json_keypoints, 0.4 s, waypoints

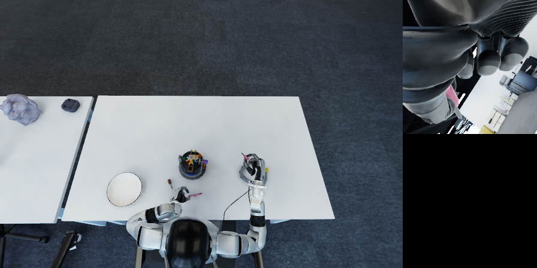R 352 -217 273, 50 84 19, 66 -52 54, 12, tips -41 80 126, -39 105 126, -32 75 77, -47 78 73, -57 81 60. L 213 36 40, 22 -77 -59, 88 42 -22, 17, tips 14 81 130, 12 112 129, 14 81 76, 29 84 75, 42 84 66. Camera -6 -28 1121, 48 2 -88, 8 -100 2
{"right": {"points": [291.5, -317.9, 250.5, 341.2, -208.4, 264.6, 362.5, -225.0, 281.9], "thumb": [-41.1, 79.6, 126.2], "index": [-38.5, 105.2, 126.0], "middle": [-32.5, 75.4, 77.3], "ring": [-47.1, 77.8, 72.9], "little": [-57.0, 80.7, 59.9]}, "left": {"points": [186.9, 128.5, 110.8, 229.9, 43.6, 35.4, 197.1, 27.9, 43.7], "thumb": [14.4, 80.9, 129.6], "index": [11.8, 111.6, 128.7], "middle": [13.9, 81.3, 76.4], "ring": [29.1, 83.8, 74.7], "little": [42.4, 84.4, 66.2]}}

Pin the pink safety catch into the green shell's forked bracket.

{"right": {"points": [291.5, -318.0, 250.5, 345.1, -211.6, 268.0, 358.3, -221.9, 278.8], "thumb": [-41.1, 79.3, 126.4], "middle": [-32.5, 75.4, 77.4]}, "left": {"points": [181.5, 126.4, 107.7, 226.4, 42.5, 31.6, 189.3, 24.9, 40.8], "thumb": [14.6, 81.5, 129.3], "index": [11.9, 110.9, 128.4]}}
